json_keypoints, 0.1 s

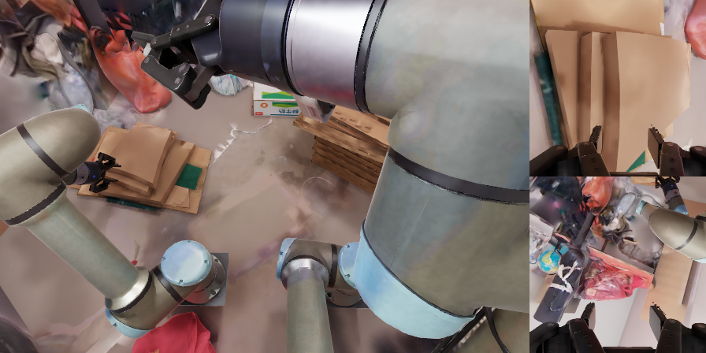R 85 127 1027, 57 76 -30, -81 46 -35, 60. L 366 571 224, 49 -21 -84, 80 -27 54, 51. Camera -181 31 1202, 49 -1 -87, 1 -100 1
{"right": {"points": [17.1, 34.9, 1063.9, 117.6, 108.2, 1041.3, 52.9, 145.2, 1013.3]}, "left": {"points": [306.5, 596.2, 325.5, 394.1, 561.7, 243.1, 337.7, 581.1, 205.3]}}

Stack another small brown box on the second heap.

{"right": {"points": [17.1, 35.0, 1063.9, 117.9, 108.0, 1041.3, 52.6, 145.3, 1013.2]}, "left": {"points": [313.1, 593.7, 314.4, 400.3, 559.3, 231.7, 344.1, 578.5, 194.3]}}
